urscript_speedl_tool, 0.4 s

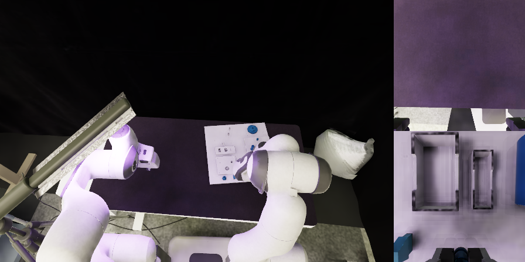R 282 1178 512, 0 100 -3, 100 0 6, 11. L -277 911 435, -1 100 0, 100 1 -7, 78. Camera 1215, -2 83 56, 100 3 0

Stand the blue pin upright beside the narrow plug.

speedl(in_tool([0.000, -0.001, 0.009, 0.00, -0.01, 0.00]), a=5) # right
rq_move(255) # right
speedl(in_tool([0.000, 0.000, 0.000, 0.00, 0.00, 0.00]), a=5) # left
rq_move(0) # left
